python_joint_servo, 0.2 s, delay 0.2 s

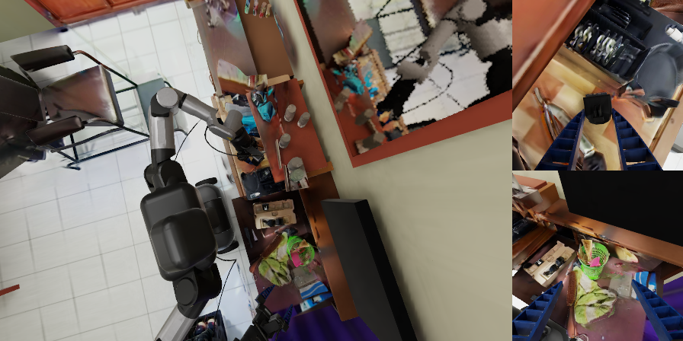R joints 62 -49 -70 -129 56 -58 44, 240 -420 337, 74 30 -60, 37 -93 0, 102. L joints -56 91 -62 -118 -76 -45 -64, 351 195 185, 17 -48 -86, -87 -49 10, 39. Camera 300 3 1360, 3 11 -99, 93 -36 -1
right.servo_j([1.081, -0.847, -1.229, -2.247, 0.978, -1.015, 0.769])
right.gripper.move(0.102)
left.servo_j([-0.969, 1.595, -1.083, -2.058, -1.325, -0.785, -1.125])
left.gripper.move(0.039)

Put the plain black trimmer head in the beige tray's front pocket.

left.servo_j([-1.091, 1.527, -1.102, -2.086, -1.453, -0.976, -1.246])
left.gripper.move(0.034)
